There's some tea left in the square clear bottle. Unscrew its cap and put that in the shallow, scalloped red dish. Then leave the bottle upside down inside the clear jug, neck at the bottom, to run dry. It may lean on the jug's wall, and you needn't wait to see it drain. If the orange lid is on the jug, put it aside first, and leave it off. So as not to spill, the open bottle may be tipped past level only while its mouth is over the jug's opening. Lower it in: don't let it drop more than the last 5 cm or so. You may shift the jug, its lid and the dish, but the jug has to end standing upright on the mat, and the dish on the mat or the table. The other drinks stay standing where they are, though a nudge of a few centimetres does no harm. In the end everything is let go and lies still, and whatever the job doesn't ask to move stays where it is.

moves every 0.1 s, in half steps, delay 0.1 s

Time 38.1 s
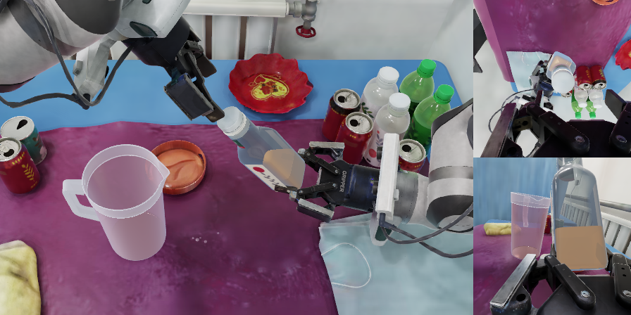C555 R526677367403501523523481596060e586568302 L501633366555584503486506599087e431548253

L496498493
hold
hold
R501498497
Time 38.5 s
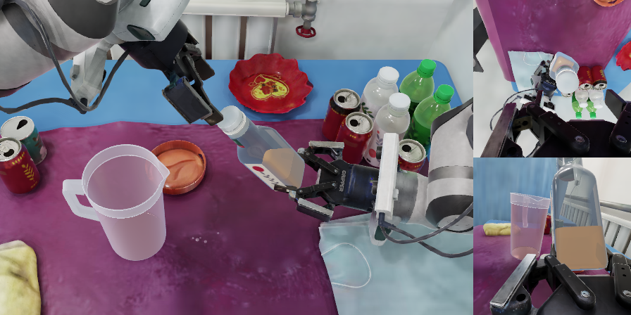C555 R526677367403501524523481596060e586568302 L501633364554584503485506599087e431548251

R502500496 L500500504
R501500494 L500500504
R501500494 L509514503503498501474
R500500496 L515526502503498501474
R500500496 L519534504504498500476
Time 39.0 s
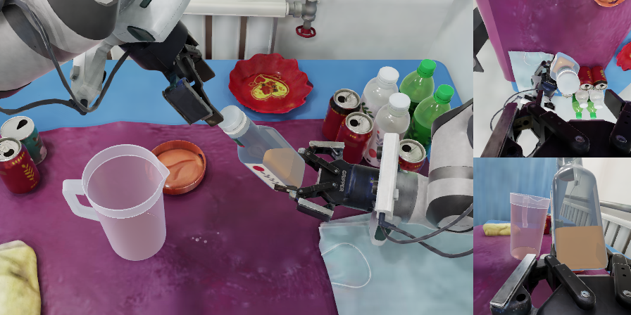C555 R526677367403501524523481595060e586568302 L501633364554584503485506599078e431548251

R500500496 L520534506506498501492
R500500496 L517528508
R500500496 L518524510
R500500496 L518522510
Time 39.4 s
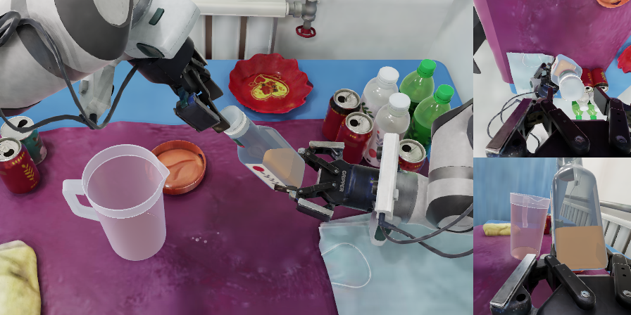C555 R526677367403501524523481595060e586568302 L503637362554584505483505598061e431548251

L519524511
L520524513
L520526513
L519522514
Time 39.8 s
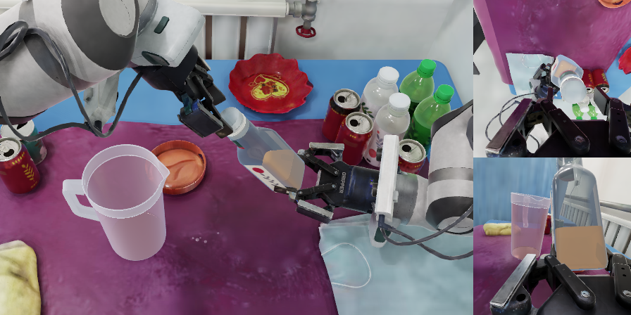C555 R526677367403501524523481595060e586568302 L504639362554584505483505598061e432548251

L517518515
L515514516
L512512516
L512510516
